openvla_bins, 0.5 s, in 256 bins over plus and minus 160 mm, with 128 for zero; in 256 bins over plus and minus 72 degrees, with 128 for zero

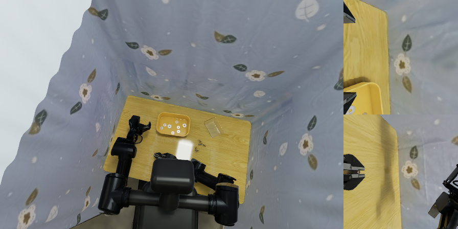R -110 290 1366, -92 -25 30, 35 -88 32, 7. L -201 36 1321, 21 -55 81, 97 25 -8, 107. Camera 1420, 2 -34 -94

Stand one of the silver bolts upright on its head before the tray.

128 129 131 128 128 128 1 128 128 128 128 128 128 255
